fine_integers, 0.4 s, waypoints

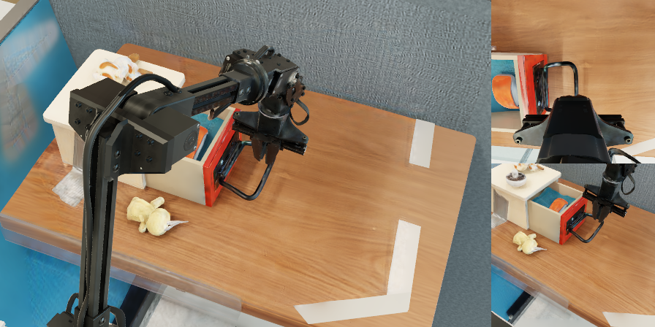R 355 -47 91, 6 10 -99, 3 -100 -10, 7. Camera -219 -261 811, 58 25 -77, 39 -92 0
35484,-4737,9139,-30433,-358,-907,745

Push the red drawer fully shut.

35179,-7824,4182,-30652,-70,42,712
